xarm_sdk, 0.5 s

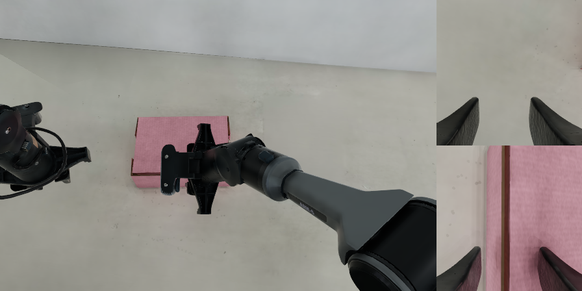R 336 63 73, 30 42 -86, 93 9 37, 45. L 264 295 144, 14 7 -99, 36 -93 -1, 39. Camera 21 -21 713, 51 5 -86, 9 -100 0
right.set_servo_cartesian([335.9, 63.3, 73.5, 156.8, -21.4, 104.2])
right.set_gripper_position(382)
left.set_servo_cartesian([264.3, 294.9, 144.0, -179.3, -8.8, 21.0])
left.set_gripper_position(337)

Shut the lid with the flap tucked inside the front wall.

right.set_servo_cartesian([336.7, 63.5, 67.4, 157.4, -21.2, 103.8])
right.set_gripper_position(305)
left.set_servo_cartesian([264.2, 295.0, 144.1, -179.2, -8.8, 21.0])
left.set_gripper_position(339)
